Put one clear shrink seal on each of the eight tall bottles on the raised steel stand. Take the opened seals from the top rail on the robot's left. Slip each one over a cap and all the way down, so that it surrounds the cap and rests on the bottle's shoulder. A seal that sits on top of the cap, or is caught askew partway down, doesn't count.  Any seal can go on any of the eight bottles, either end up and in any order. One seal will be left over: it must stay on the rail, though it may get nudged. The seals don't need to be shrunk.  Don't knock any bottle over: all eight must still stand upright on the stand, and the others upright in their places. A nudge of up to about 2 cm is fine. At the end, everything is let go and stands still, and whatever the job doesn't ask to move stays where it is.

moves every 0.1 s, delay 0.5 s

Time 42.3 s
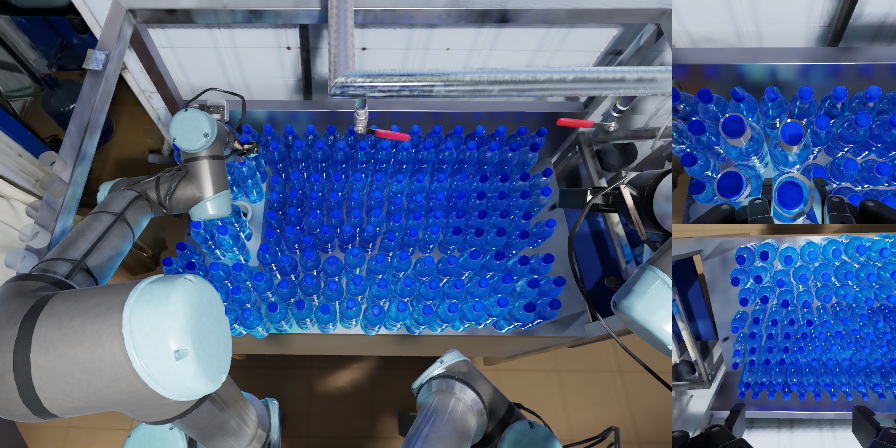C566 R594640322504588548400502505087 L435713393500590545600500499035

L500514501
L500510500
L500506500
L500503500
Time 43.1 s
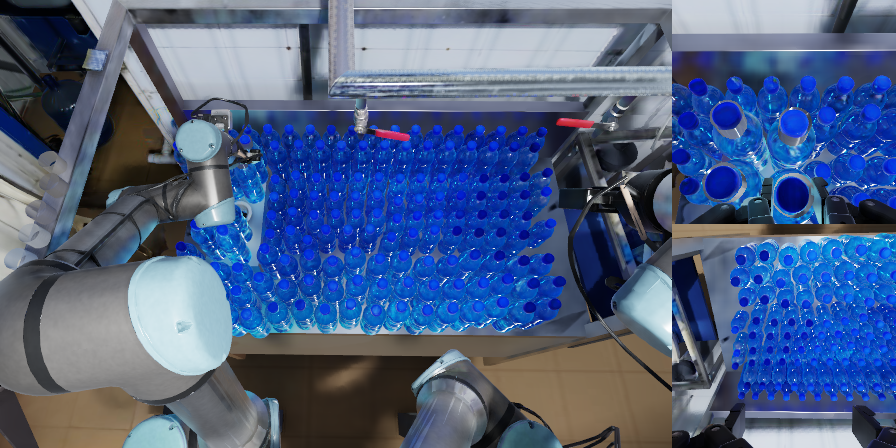C566 R594640322504588548400502505087 L435720393500590545600500499035

L500501500499500500513
L500494500499500500513
L500487501500500500513
L500469498500498500513
L500452496501497500500
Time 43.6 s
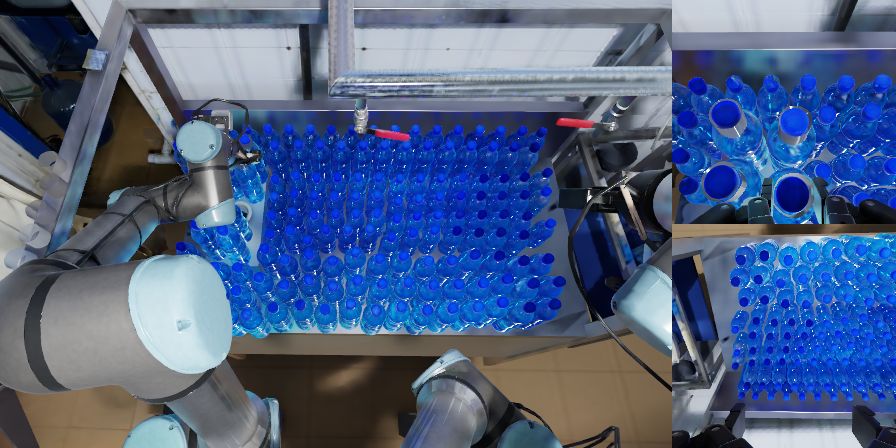C566 R594640322504588548400502505087 L435721393500590544600500499035

L498432484501492500500
L496418473500489500500
L489408464500489500500
L483402459500491500500
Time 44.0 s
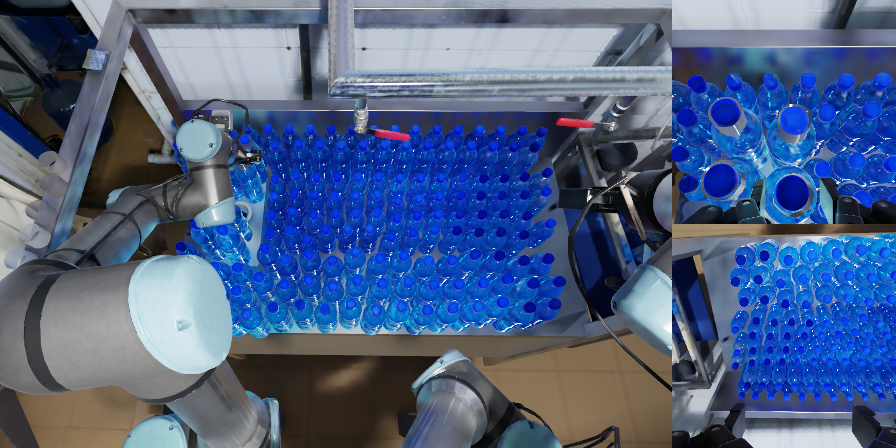C566 R594640322504588548400502505087 L435720393501590544600500499048

L476399456500495500500
L470398456501498501500
L464399456501502501500
L459400456501504500500
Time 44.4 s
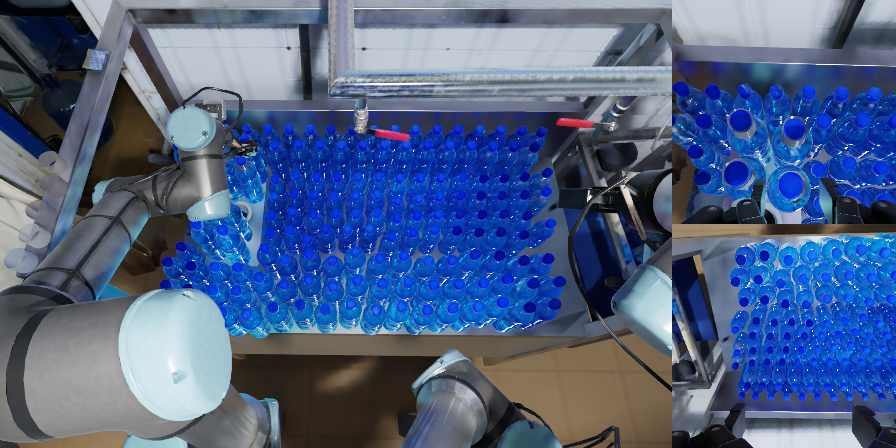C566 R594640322504588548400502505087 L435706390498590544600500504048

L453403457500507500500
L449405457500508500500
L443409456500509500500
L438413455500510500500
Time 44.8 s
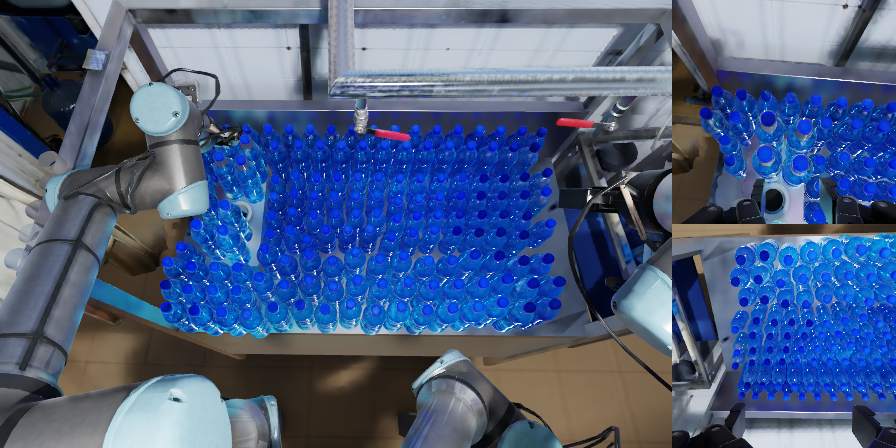C566 R594640322504588548400502505087 L430683380496590543600500509048

L430421453501509500500
L424428452501509500500
L419445452501506500500
L415460452501503500500
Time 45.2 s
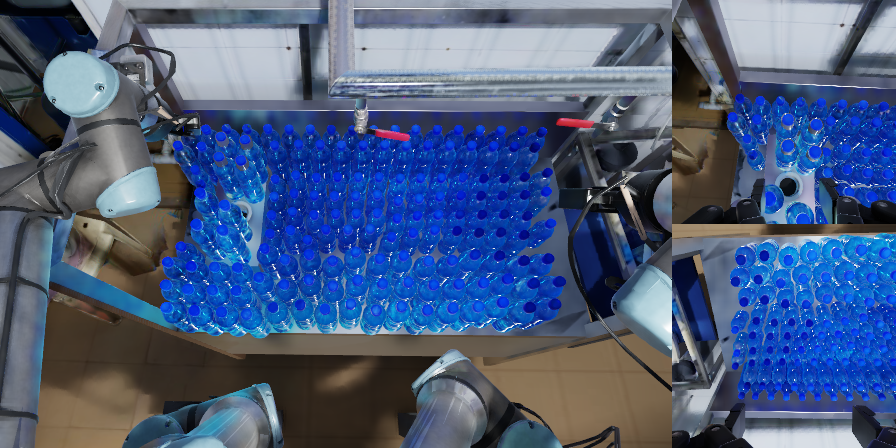C566 R594640322504588548400502505087 L418660370498590544600500505048

L423481457501500500500
L431498462500497500500
L450508472500496500500
L465514481500496501500
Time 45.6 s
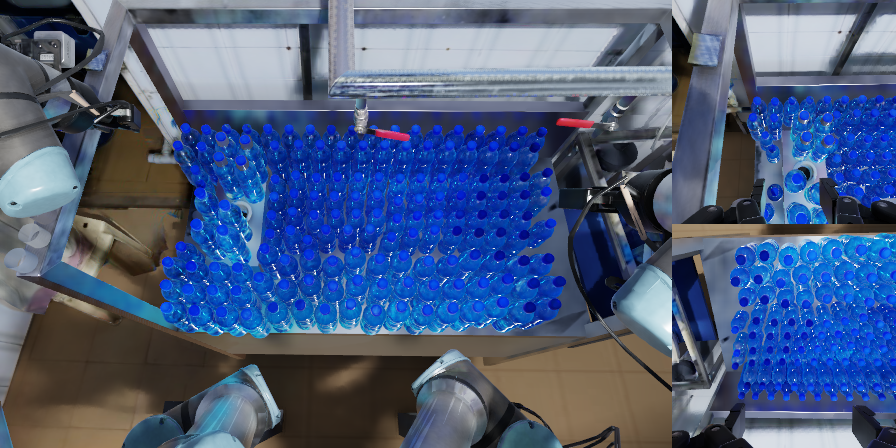C566 R594640322504588548400502505087 L402641359502590544600500497048

L480513488
L489509493
L495505496
L498502498
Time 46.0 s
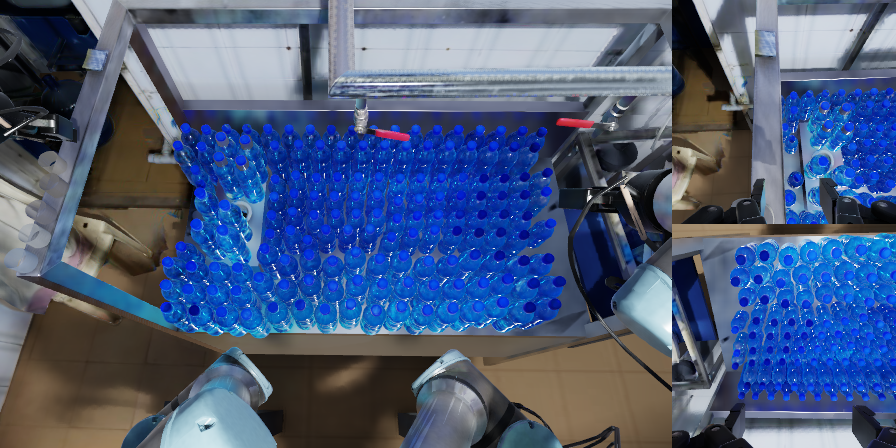C566 R594640322504588548400502505087 L383635349502590544600500496048

hold
hold
hold
hold
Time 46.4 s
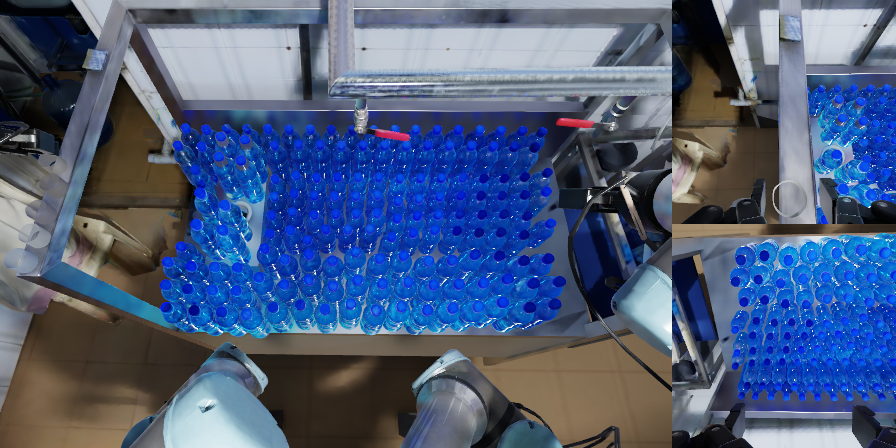C566 R594640322504588548400502505087 L376638345500590544600500499048

L500504500
L500509500
L500516500
L501522500
L501523500
L501522501
L500516501500500499460
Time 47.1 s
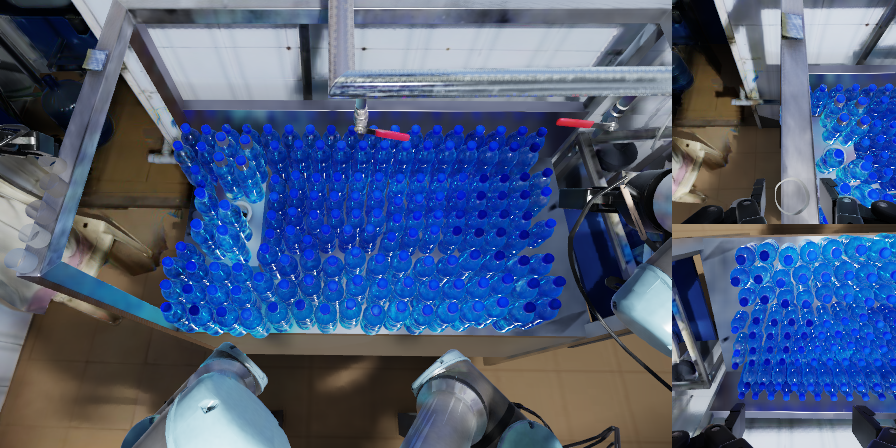C566 R594640322504588548400502505087 L376639345500590544600501499048

L500510501500500499460
L500505500500500499460
L500503500
L500501500500500500463
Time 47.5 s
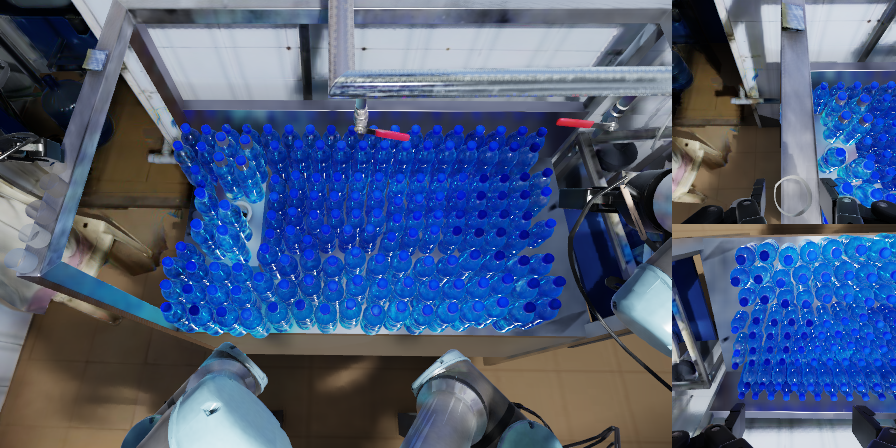C566 R594640322504588548400502505087 L376643345500590544600501499048

L500501500500500500466
L500501500500500500466
L500495500500500500466
L500488500
